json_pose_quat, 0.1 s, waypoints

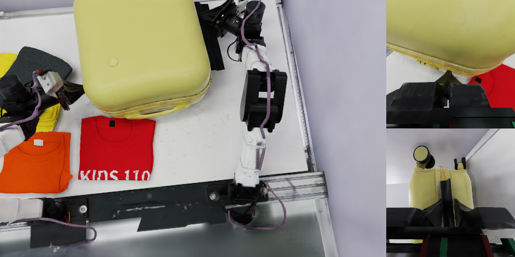R 605 -243 114, 71 68 -21, -8 -21 -97, 26. L 387 160 119, 44 -86 -24, -89 -46 1, 0. Camera 66 -159 885, 20 -2 -98, -10 -100 0
{"right": {"position": [0.605, -0.243, 0.114], "rotation": [0.567, -0.728, 0.270, -0.274], "gripper": 0.026}, "left": {"position": [0.387, 0.160, 0.119], "rotation": [0.325, 0.673, -0.407, 0.526], "gripper": 0.000}}

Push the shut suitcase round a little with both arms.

{"right": {"position": [0.586, -0.288, 0.090], "rotation": [0.491, -0.782, 0.268, -0.273], "gripper": 0.068}, "left": {"position": [0.391, 0.168, 0.112], "rotation": [0.308, 0.688, -0.390, 0.529]}}
